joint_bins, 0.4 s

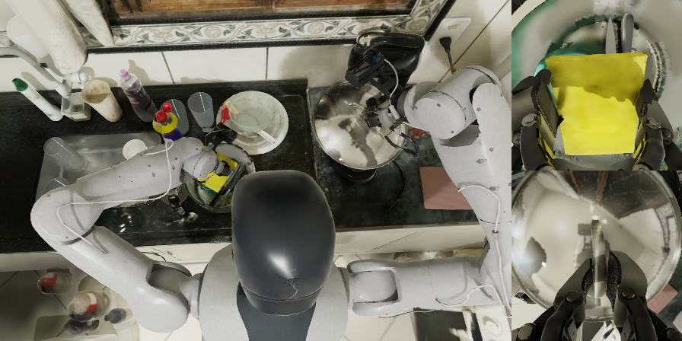R joints 98 -51 -50 -86 53 -5 87, 370 -237 457, 45 22 -87, 57 -82 9, 13. L joints 122 50 -132 -119 -39 18 -42, 394 134 108, 27 -19 -94, -57 -82 0, 78. Camera 1 28 1105, 35 -1 -94, -4 -100 -1

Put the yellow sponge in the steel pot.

128 128 128 128 128 128 128 0 139 131 131 127 132 131 140 155
